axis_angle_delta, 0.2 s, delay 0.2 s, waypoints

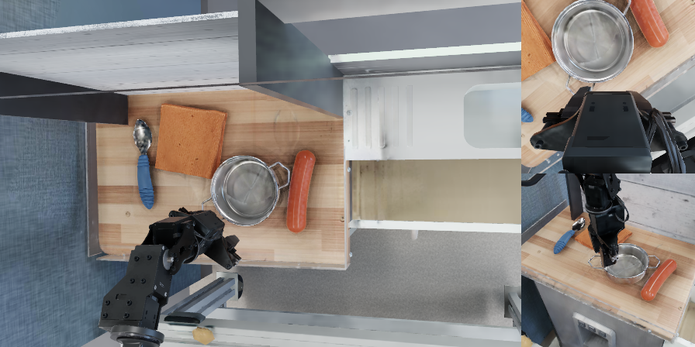R 245 5 85, 2 -3 -100, -64 -77 1, 37. Camera 344 -257 719, -4 30 -95, -3 -95 -30

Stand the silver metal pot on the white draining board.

position: 0.4 -3.5 -2.0; rotation: 0.07 0.08 -0.99 15.2; gripper: 3.6
